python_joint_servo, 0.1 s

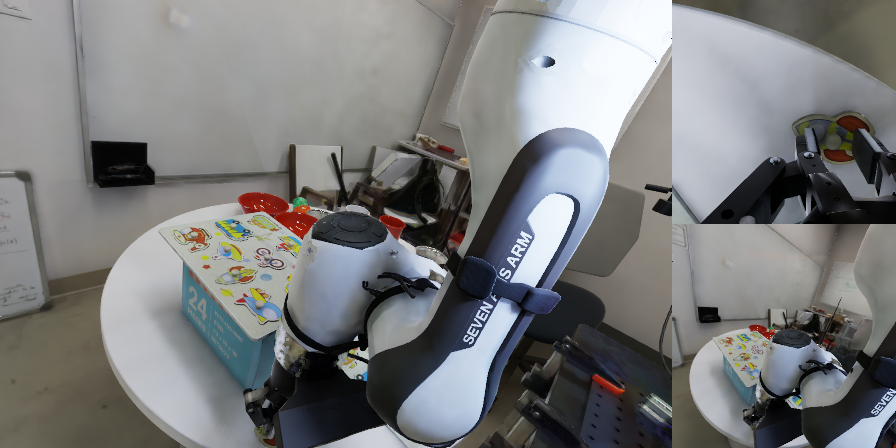R joints 35 50 -4 -125 -11 177 66, 438 262 20, 6 -2 -100, 38 93 0, 31. Camera 254 499 485, 56 -72 -42, -69 -68 24
arm.servo_j([0.602, 0.875, -0.070, -2.184, -0.191, 3.091, 1.144])
arm.gripper.move(0.031)

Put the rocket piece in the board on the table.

arm.servo_j([0.602, 0.873, -0.070, -2.186, -0.191, 3.086, 1.144])
arm.gripper.move(0.027)
